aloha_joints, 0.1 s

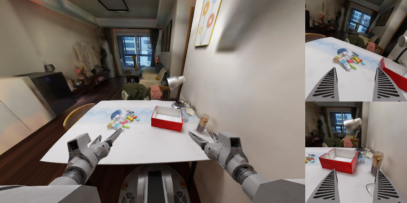R joints -143 5 9 -167 4 -25 6, 216 -265 205, 93 -2 -36, -1 -100 1, 119. L joints 140 -18 -8 -167 -17 31 -10, 221 259 205, 94 1 -34, 13 -94 33, 118. Base. Camera -117 26 614, 86 -2 -50, -2 -100 1
[2.445, -0.316, -0.145, -2.923, -0.297, 0.539, -0.182, 0.99, -2.503, 0.080, 0.150, -2.920, 0.072, -0.431, 0.107, 0.99, 0.000, 0.000, 0.000]

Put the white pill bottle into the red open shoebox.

[2.445, -0.316, -0.145, -2.923, -0.297, 0.538, -0.182, 0.99, -2.503, 0.080, 0.150, -2.920, 0.072, -0.430, 0.107, 0.99, 0.010, -0.003, 0.000]
